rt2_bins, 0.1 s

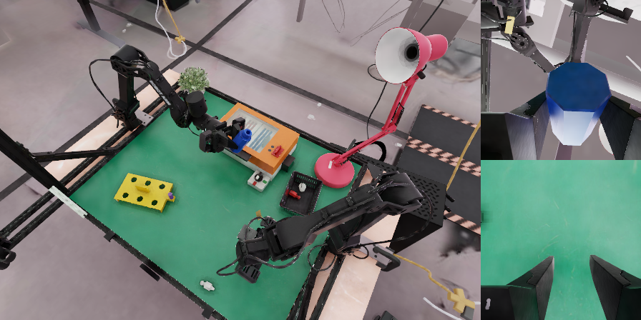R -178 -240 80, -3 43 -90, 100 7 0, 32. L 31 -63 246, -17 -98 14, 93 -20 -31, 38. Camera -389 -344 914, 46 31 -83, 55 -83 0

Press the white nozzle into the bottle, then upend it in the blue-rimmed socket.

0 124 129 128 129 129 128 151 128 128 128 128 128 128 255
